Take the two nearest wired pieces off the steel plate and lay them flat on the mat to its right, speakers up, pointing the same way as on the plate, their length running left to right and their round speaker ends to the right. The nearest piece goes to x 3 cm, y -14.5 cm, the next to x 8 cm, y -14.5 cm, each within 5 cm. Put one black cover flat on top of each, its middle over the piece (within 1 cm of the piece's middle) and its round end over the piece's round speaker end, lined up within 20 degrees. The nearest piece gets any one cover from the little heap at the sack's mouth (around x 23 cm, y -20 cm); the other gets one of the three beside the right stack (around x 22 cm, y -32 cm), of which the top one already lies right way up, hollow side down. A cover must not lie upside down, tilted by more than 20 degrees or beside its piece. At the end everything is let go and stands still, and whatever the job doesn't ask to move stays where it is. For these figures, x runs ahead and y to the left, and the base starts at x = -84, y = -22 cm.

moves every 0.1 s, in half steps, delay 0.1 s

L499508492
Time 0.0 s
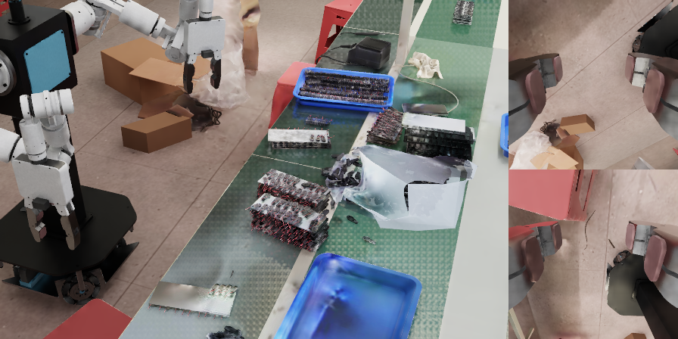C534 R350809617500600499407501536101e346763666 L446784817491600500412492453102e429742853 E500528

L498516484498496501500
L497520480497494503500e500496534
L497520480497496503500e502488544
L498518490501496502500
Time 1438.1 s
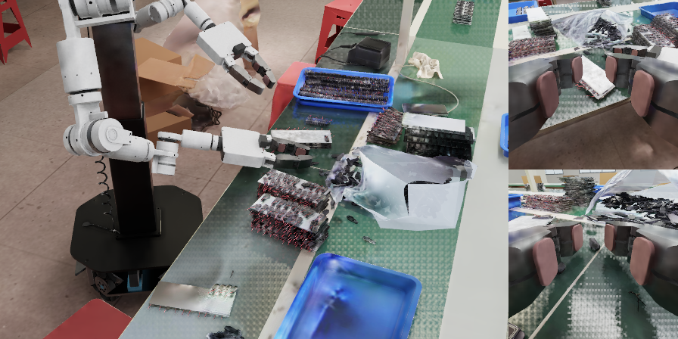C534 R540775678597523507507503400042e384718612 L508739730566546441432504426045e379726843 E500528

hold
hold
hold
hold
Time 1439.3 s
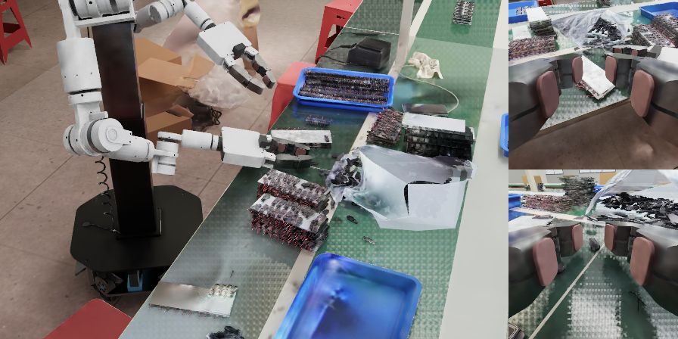C534 R540775678597523507507503400042e384718612 L508739730566546441432504426046e379726843 E500528

hold
hold
hold
hold
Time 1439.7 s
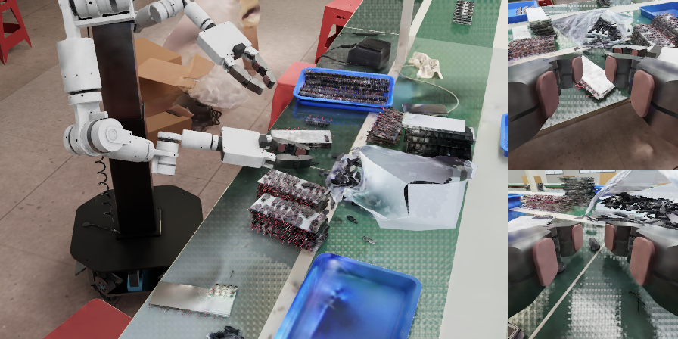C534 R540775678597523507507503400042e384718612 L508739730566546441432504426046e379726843 E500528

hold
hold
hold
hold
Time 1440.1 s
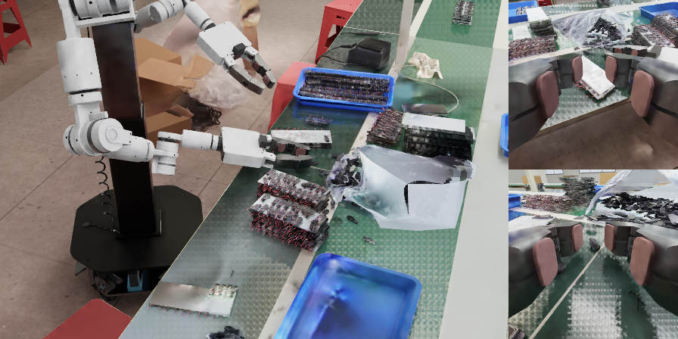C534 R540775678597523507507503400042e384718612 L508739730566546441432504426046e379726843 E500528

hold
hold
hold
hold
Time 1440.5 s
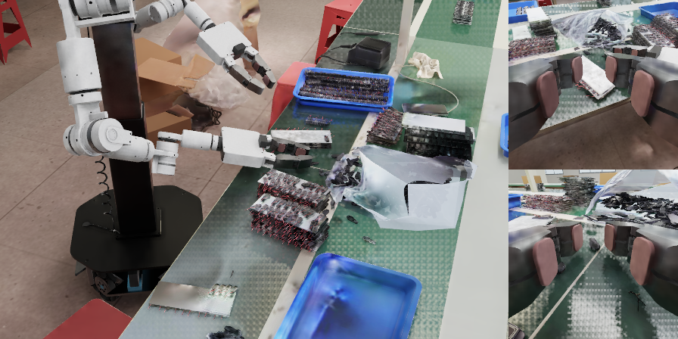C534 R540775678597523507507503400042e384718612 L508739730566546441432504426046e379726843 E500528

hold
hold
hold
hold
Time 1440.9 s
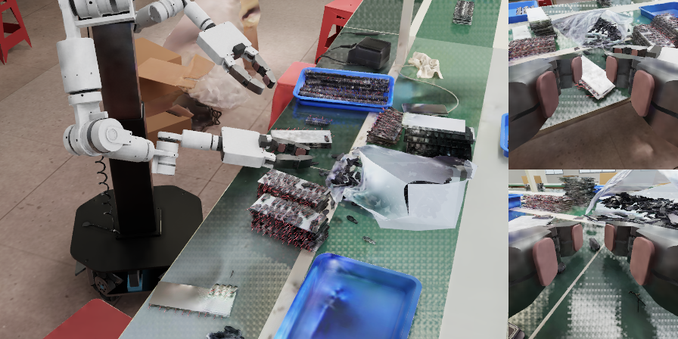C534 R540775678597523507507503400042e384718612 L508739730566546441432504426047e379726843 E500528

hold
hold
hold
hold
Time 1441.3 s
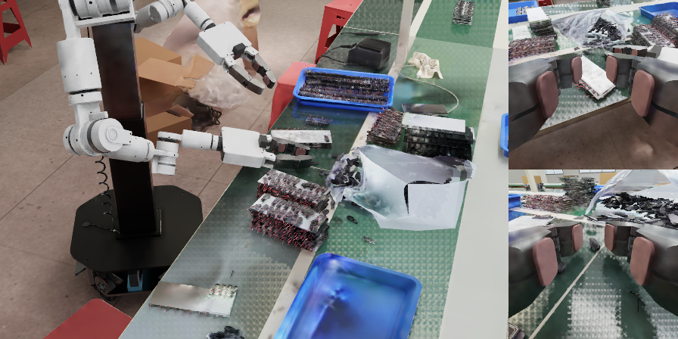C534 R540775678597523507507503400042e384718612 L508739730566546441432504426047e379726843 E500528

hold
hold
hold
hold
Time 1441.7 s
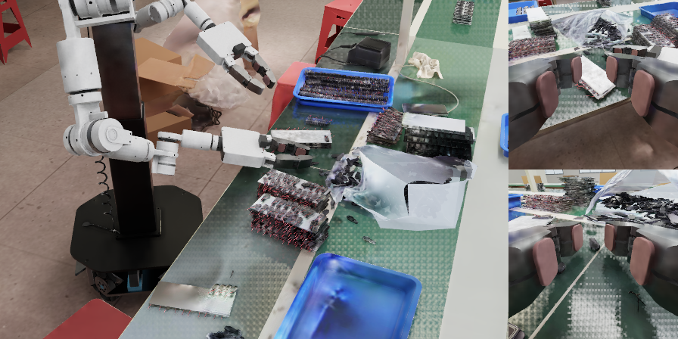C534 R540775678597523507507503400042e384718612 L508739730566546441432504426047e379726843 E500528

hold
hold
hold
hold
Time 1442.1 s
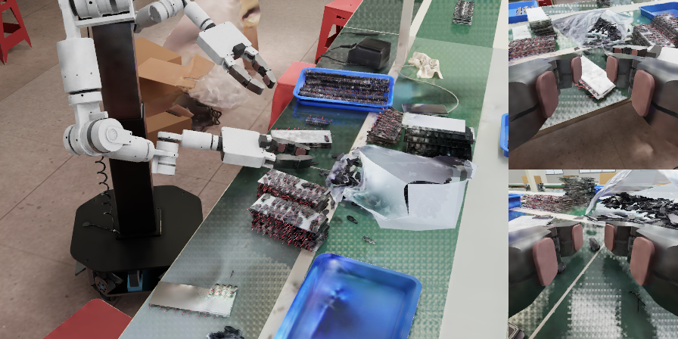C534 R540775678597523507507503400042e384718612 L508739730566546441432504426048e379726843 E500528

hold
hold
R501500494500504502491
R503498490500508502491
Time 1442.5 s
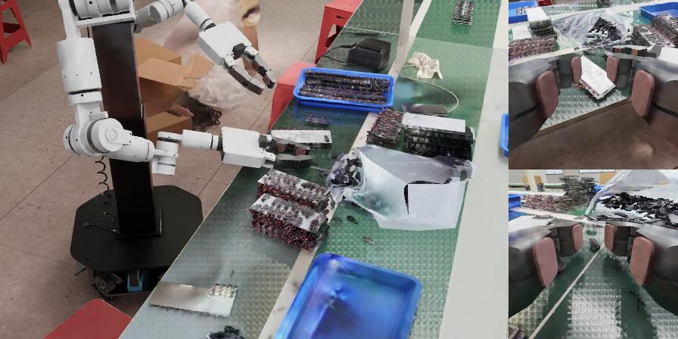C534 R540775677597523507507503400036e384718612 L508739730566546441432504426048e379726843 E500528

R503498490502508502500
R501498492501506504500
R501498492499506504500
R501498494
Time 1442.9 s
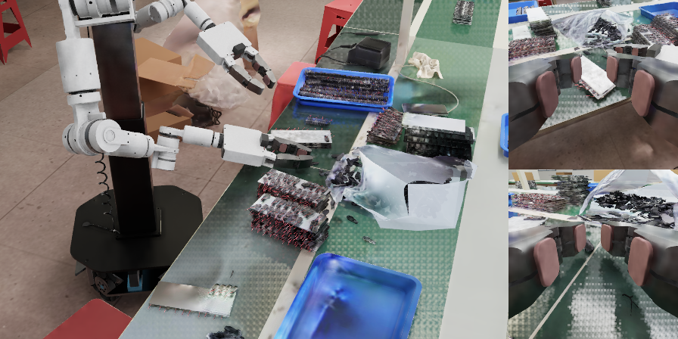C534 R541774675597525502502503400033e382719616 L508739730566546441432504426048e379726843 E500528

R501500496502504502500
R501500494500506502500
R501498496
R500500498
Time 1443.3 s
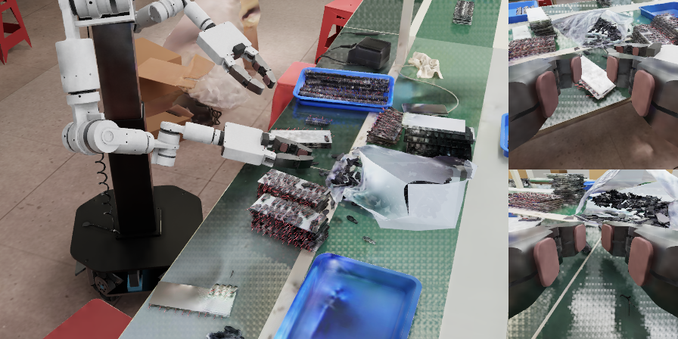C534 R541774674597526499498503400033e381720618 L508739730566546441432504426048e379726843 E500528

R501500496502502502500
R501500496
R501500496500502502500
R501502496
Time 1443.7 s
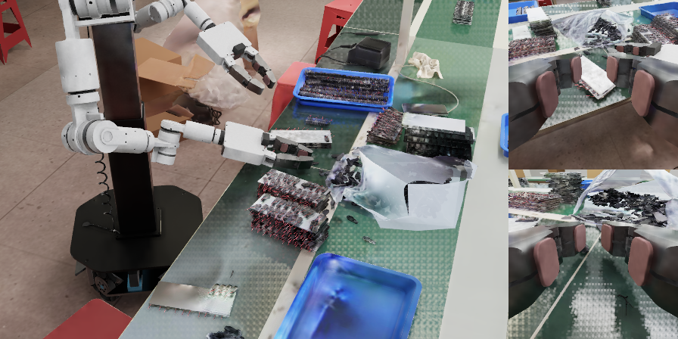C534 R541774673596527498497503400033e380720619 L508739730567546441432504426047e379726843 E500528

R501502496500504502500
R501502494
hold
R502502500
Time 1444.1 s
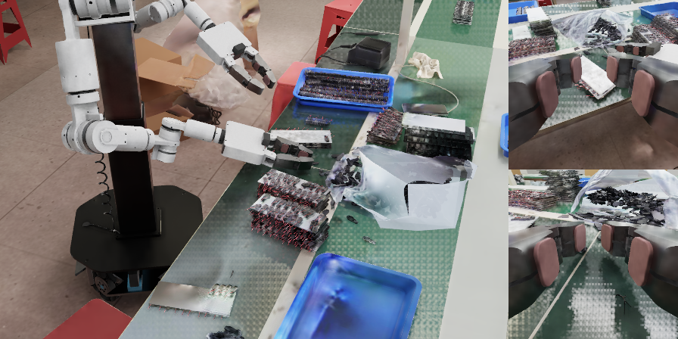C534 R541775672596528496495502400033e380721621 L508739730567546441432504426047e379726843 E500528

R504502502
R504502502
hold
hold
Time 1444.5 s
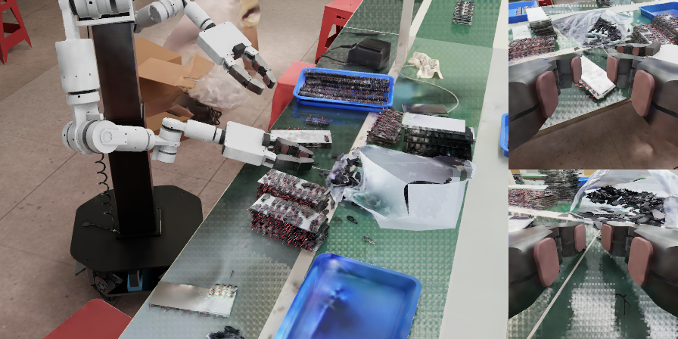C534 R542775672596529496495502400033e380721621 L508739730567546441432504426047e379726843 E500528

hold
hold
hold
hold
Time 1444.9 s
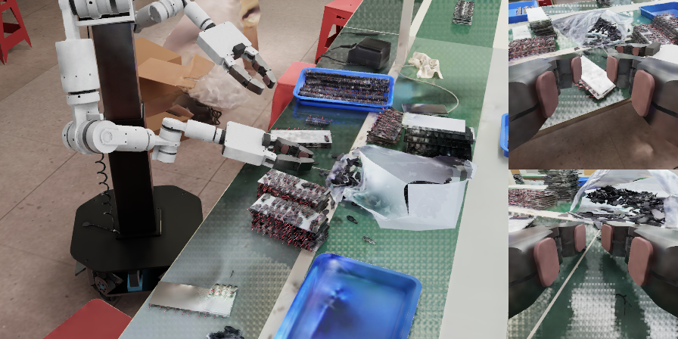C534 R542775672596529496495502400033e380721621 L508739730567546441432504426047e379726843 E500528

hold
hold
hold
hold
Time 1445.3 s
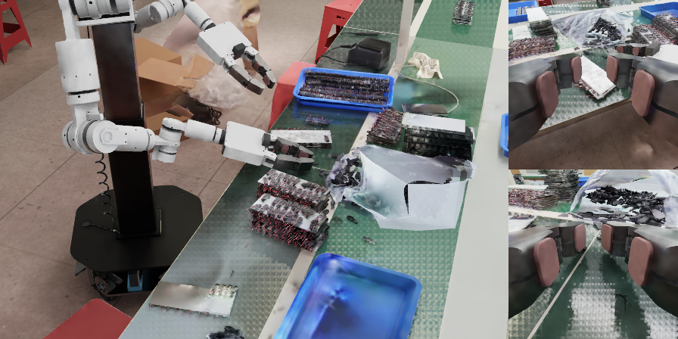C534 R542775672596529496495502400033e380721621 L508739730567546441432504426046e379726843 E500528

hold
hold
hold
hold
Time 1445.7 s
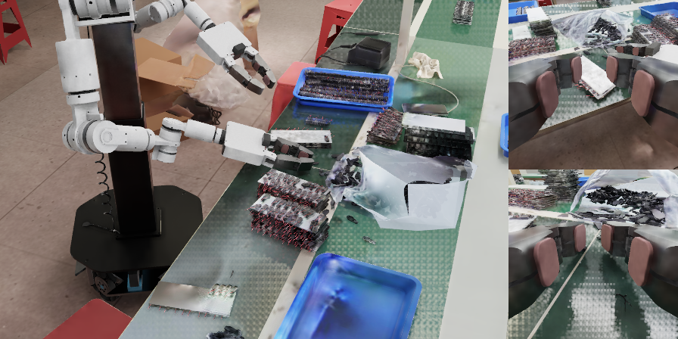C534 R542775672596529496495502400033e380721621 L508739730567546441432504426046e379726843 E500528

hold
hold
hold
hold
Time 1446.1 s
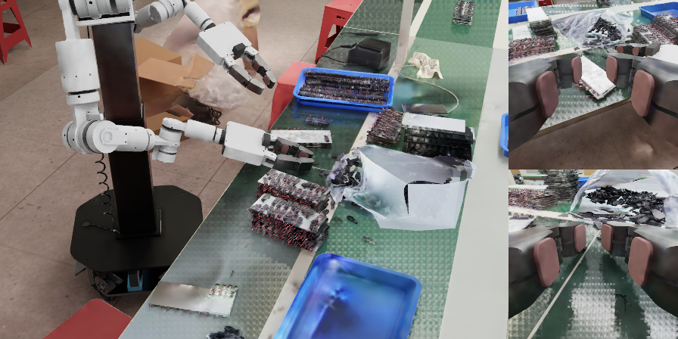C534 R542775672596529496495502400033e380721621 L508739730567546441432504426046e379726843 E500528

hold
hold
hold
hold
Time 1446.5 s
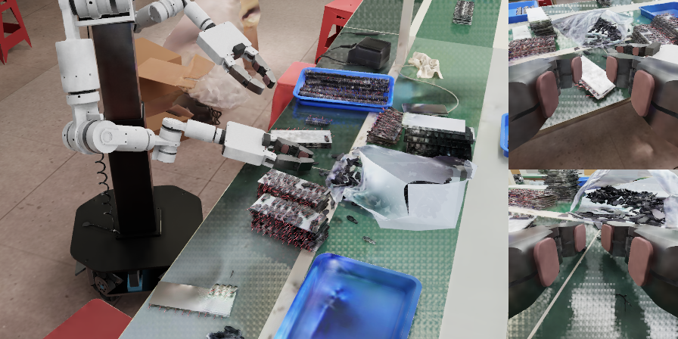C534 R542775672596529496495502400033e380721621 L508739730567546441432504426046e379726843 E500528

hold
hold
hold
hold
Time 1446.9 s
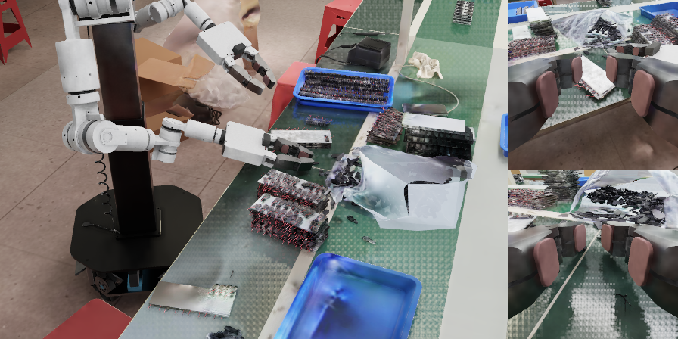C534 R542775672596529496495502400033e380721621 L508739730567546441432504426045e379726843 E500528

hold
hold
hold
hold
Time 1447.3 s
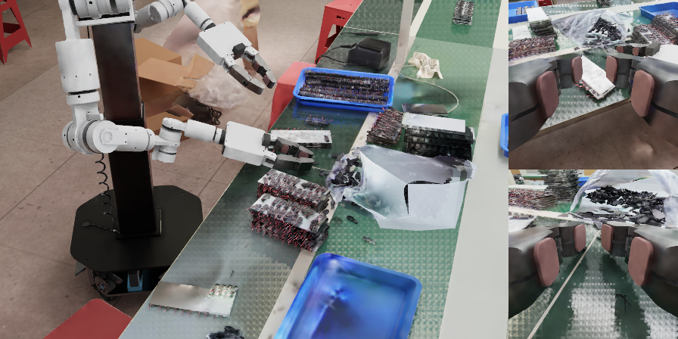C534 R542775672596529496495502400033e380721621 L508739730567546441432504426046e379726843 E500528

hold
hold
hold
hold
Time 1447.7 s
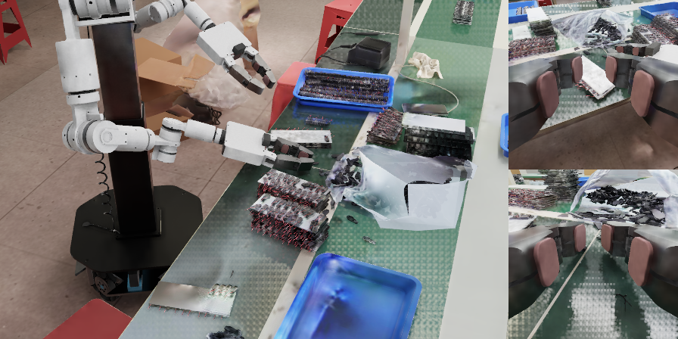C534 R542775672596529496495502400033e380721621 L508739730567546441432504426045e379726843 E500528

hold
hold
hold
hold
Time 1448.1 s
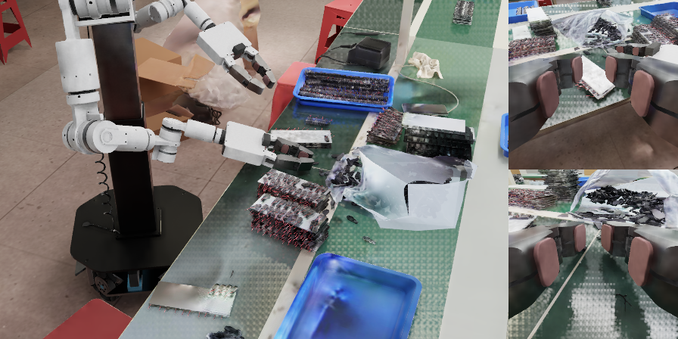C534 R542775672596529496495502400033e380721621 L508739730567546441432504426045e379726843 E500528

hold
hold
hold
hold
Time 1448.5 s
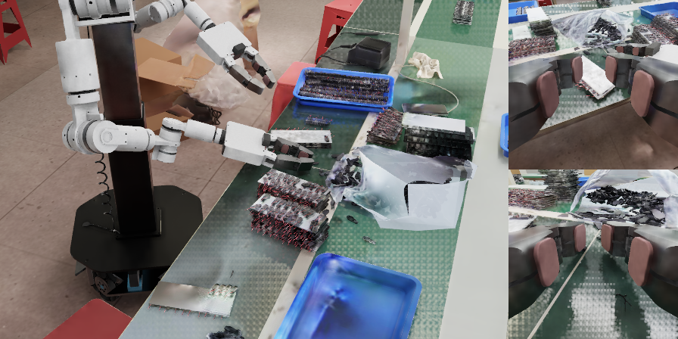C534 R542775672596529496495502400033e380721621 L508739730567546441432504426045e379726843 E500528

hold
hold
hold
hold
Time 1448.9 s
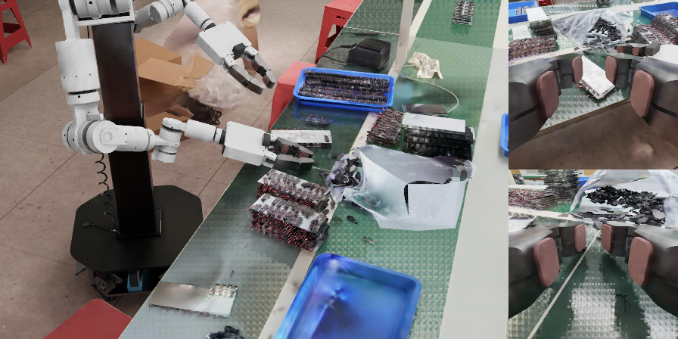C534 R542775672596529496495502400033e380721621 L508739730567546441432504426046e379726843 E500528

hold
hold
hold
hold
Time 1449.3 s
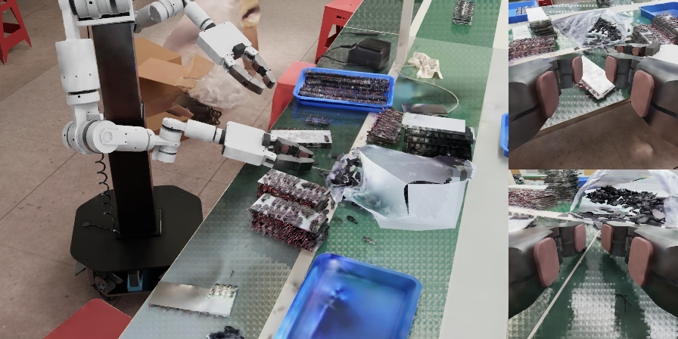C534 R542775672596529496495502400033e380721621 L508739730567546441432504426045e379726843 E500528

hold
hold
hold
hold
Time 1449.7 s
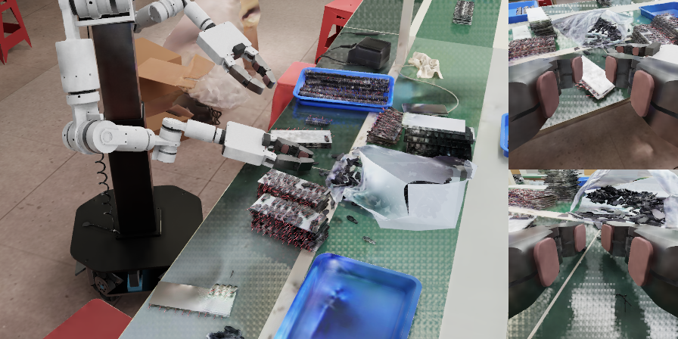C534 R542775672596529496495502400033e380721621 L508739730567546441432504426046e379726843 E500528

hold
hold
hold
hold
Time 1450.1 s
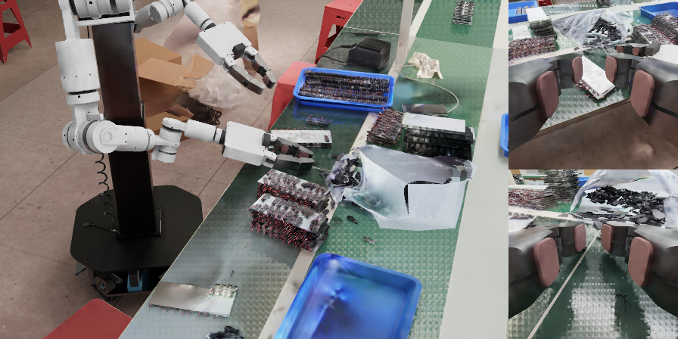C534 R542775672596529496495502400033e380721621 L508739730567546441432504426046e379726843 E500528

hold
hold
hold
hold
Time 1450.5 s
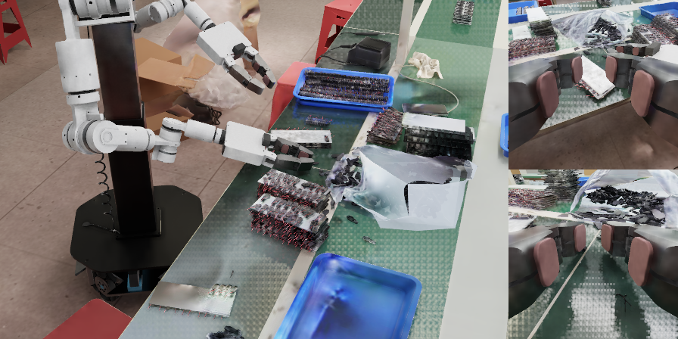C534 R542775672596529496495502400033e380721621 L508739730567546441432504426047e379726843 E500528

hold
hold
hold
hold
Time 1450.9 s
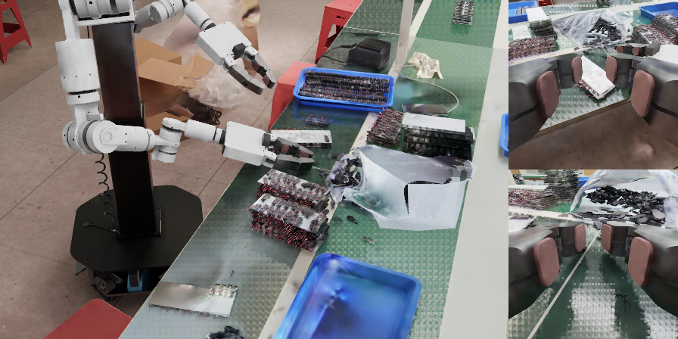C534 R542775672596529496495502400033e380721621 L508739730567546441432504426047e379726843 E500528

hold
hold
hold
hold
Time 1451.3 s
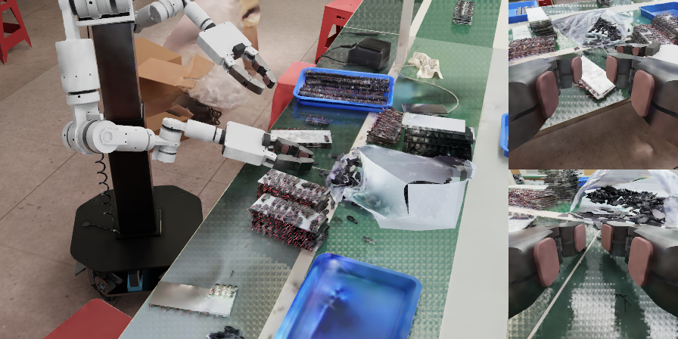C534 R542775672596529496495502400033e380721621 L508739730567546441432504426046e379726843 E500528

hold
hold
hold
hold
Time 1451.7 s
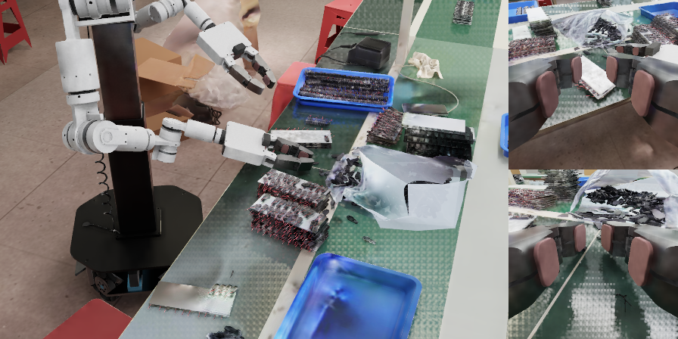C534 R542775672596529496495502400033e380721621 L508739730567546441432504426047e379726843 E500528

hold
hold
hold
hold
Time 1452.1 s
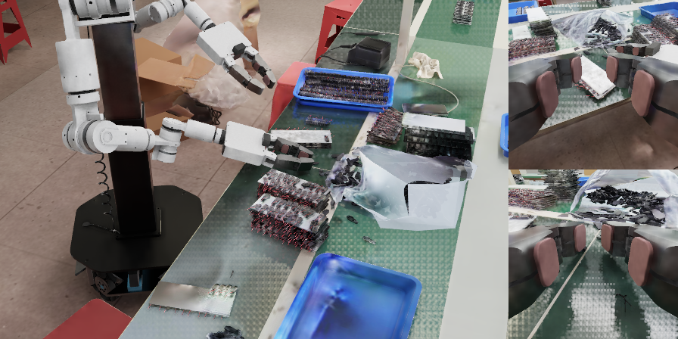C534 R542775672596529496495502400033e380721621 L508739730567546441432504426048e379726843 E500528

hold
hold
hold
hold
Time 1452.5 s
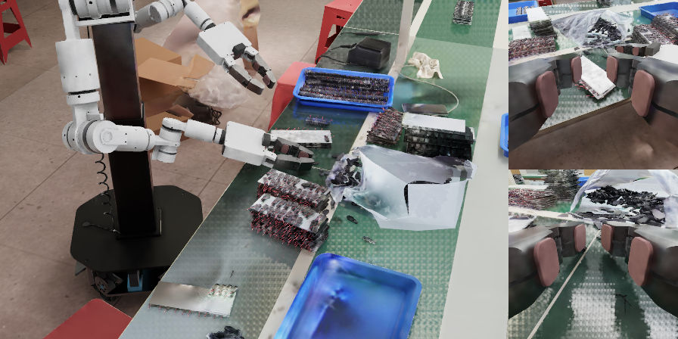C534 R542775672596529496495502400033e380721621 L508739730567546441432504426048e379726843 E500528

hold
hold
hold
hold
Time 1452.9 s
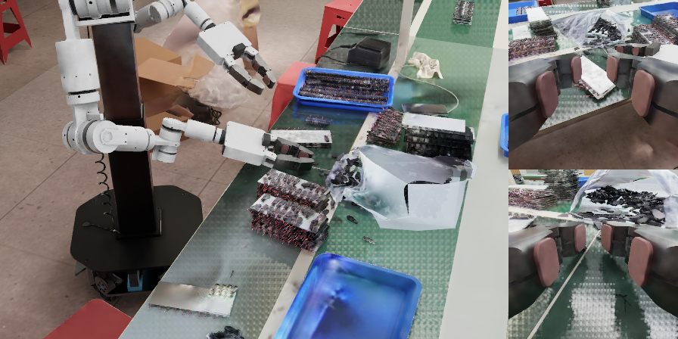C534 R542775672596529496495502400033e380721621 L508739730567546441432504426048e379726843 E500528

hold
hold
hold
hold
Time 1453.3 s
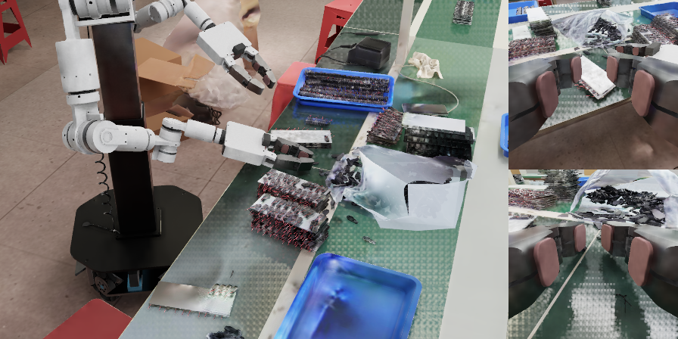C534 R542775672596529496495502400033e380721621 L508739730567546441432504426048e379726843 E500528

hold
hold
hold
hold
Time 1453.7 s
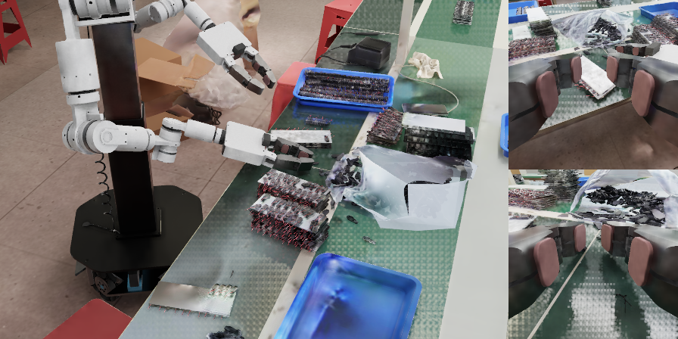C534 R542775672596529496495502400033e380721621 L508739730567546441432504426047e379726843 E500528

hold
hold
hold
hold
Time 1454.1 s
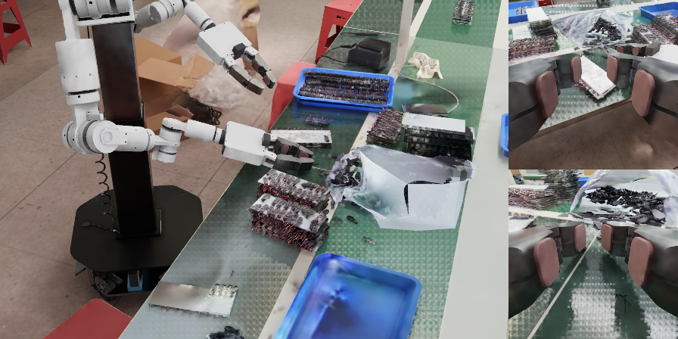C534 R542775672596529496495502400033e380721621 L508739730567546441432504426047e379726843 E500528

hold
hold
hold
hold
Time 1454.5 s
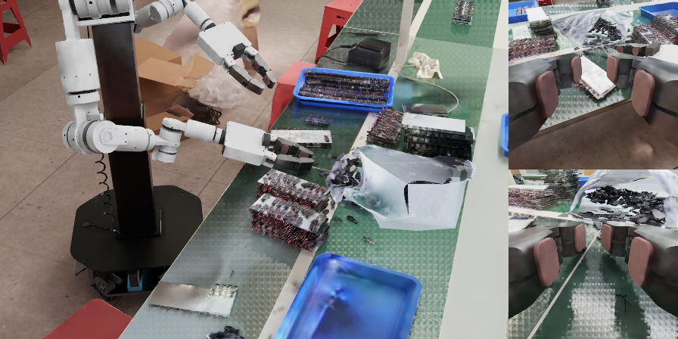C534 R542775672596529496495502400033e380721621 L508739730567546441432504426047e379726843 E500528

hold
hold
hold
R500502500
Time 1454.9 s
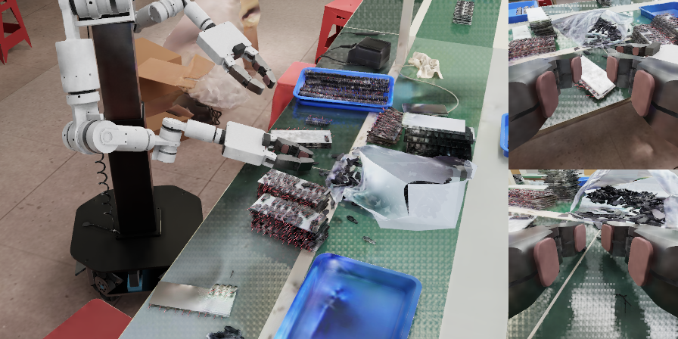C534 R542775672596529496495502400033e380721621 L508739730567546441432504426046e379726843 E500528

R500506500
R500506500
R500504500
R504504502
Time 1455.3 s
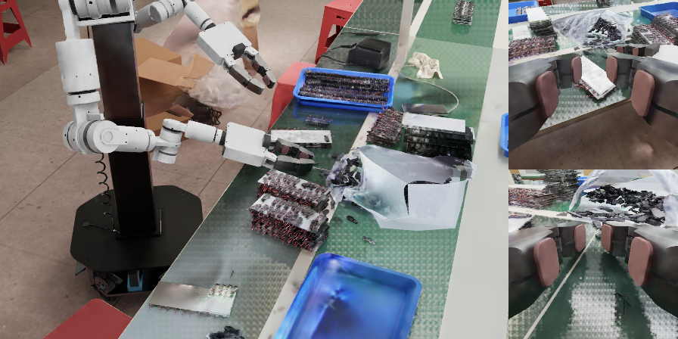C534 R542776672596529495494503400033e381721621 L508739730567546441432504426046e379726843 E500528

R506504503
R505500505
R504500502
R504500502
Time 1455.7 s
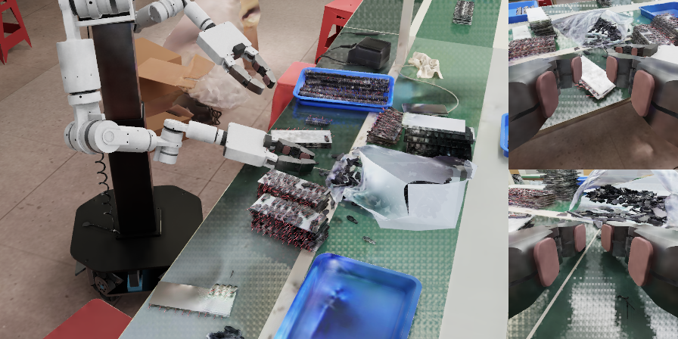C534 R543776672596528495494503400033e381721622 L508739730566546441432504426046e379726843 E500528

R504500501
R506500501
R506500501
R504500501
